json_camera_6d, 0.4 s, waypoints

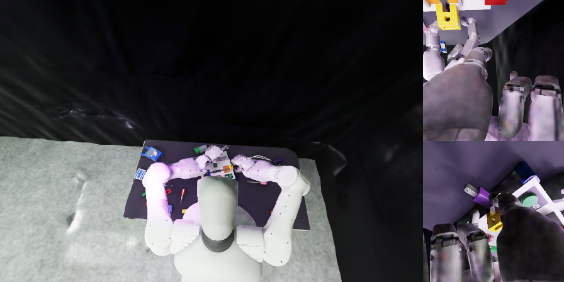R 168 183 1383, -5 51 86, 20 85 -49, 29, tips -40 -76 199, -36 -111 197, -18 -75 99, 1 -78 91, 19 -87 80. L 96 79 1339, 60 4 80, 21 -97 -11, 49, tips -48 68 199, -48 128 200, -17 75 101, 3 76 93, 21 82 84. Camera 1324, 2 -53 -85
{"right": {"position": [0.168, 0.183, 1.383], "rotation": [0.977, -0.151, 0.147, 0.205, 0.849, -0.488], "gripper": 0.029, "thumb": [-0.040, -0.076, 0.199], "index": [-0.036, -0.111, 0.197], "middle": [-0.018, -0.075, 0.099], "ring": [0.001, -0.078, 0.091], "little": [0.019, -0.087, 0.080]}, "left": {"position": [0.096, 0.079, 1.339], "rotation": [-0.776, -0.231, 0.587, 0.207, -0.972, -0.109], "gripper": 0.049, "thumb": [-0.048, 0.068, 0.199], "index": [-0.048, 0.128, 0.200], "middle": [-0.017, 0.075, 0.101], "ring": [0.003, 0.076, 0.093], "little": [0.021, 0.082, 0.084]}}

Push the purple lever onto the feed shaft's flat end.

{"right": {"position": [0.170, 0.176, 1.372], "rotation": [0.978, -0.148, 0.145, 0.201, 0.850, -0.487], "gripper": 0.032, "thumb": [-0.039, -0.076, 0.199], "index": [-0.035, -0.110, 0.197], "middle": [-0.018, -0.075, 0.099], "ring": [0.001, -0.078, 0.091], "little": [0.019, -0.087, 0.080]}, "left": {"position": [0.096, 0.078, 1.339], "rotation": [-0.777, -0.231, 0.586, 0.207, -0.972, -0.109], "gripper": 0.050, "thumb": [-0.048, 0.068, 0.199], "index": [-0.048, 0.128, 0.200], "middle": [-0.017, 0.075, 0.101], "ring": [0.003, 0.076, 0.093], "little": [0.021, 0.082, 0.084]}}
